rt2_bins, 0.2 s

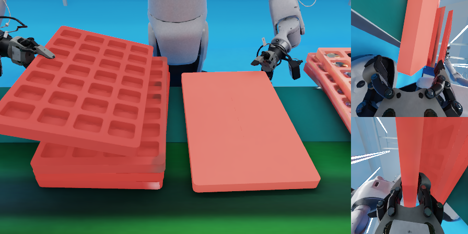R 354 -337 192, 26 94 -22, 4 -23 -97, 31. L 157 303 12, 69 -60 -41, 20 -38 90, 119. Camera 1075 10 602, -76 0 -64, 0 100 0

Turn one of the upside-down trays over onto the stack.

0 127 127 123 128 130 130 255 131 128 127 128 128 128 0
